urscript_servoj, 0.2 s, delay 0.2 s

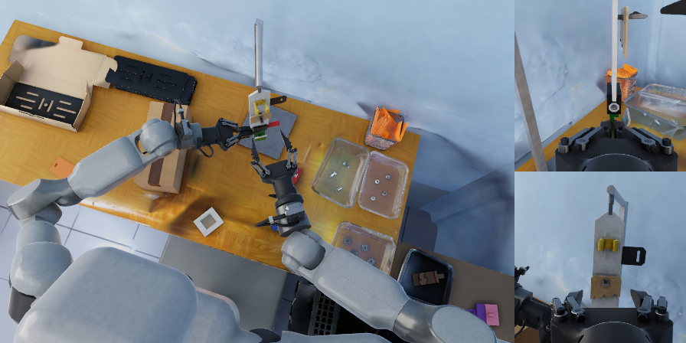R joints 51 22 -118 135 68 23 36, 485 -78 307, 82 55 -12, 56 -82 8, 73. L joints 31 -51 16 -98 -38 20 20, 546 -31 166, 50 -81 -30, -85 -52 -1, 5. Camera 123 -169 1282, 26 9 -96, 31 -95 0
servoj([0.8933, 0.3778, -2.0635, 2.3516, 1.1867, 0.4026, 0.6226]) # right
rq_move(46) # right
servoj([0.5349, -0.8858, 0.2776, -1.7032, -0.6546, 0.3482, 0.3531]) # left
rq_move(241) # left

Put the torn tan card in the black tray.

servoj([0.8282, 0.4491, -1.9906, 2.3383, 1.2728, 0.4537, 0.6778]) # right
rq_move(45) # right
rq_move(255) # left
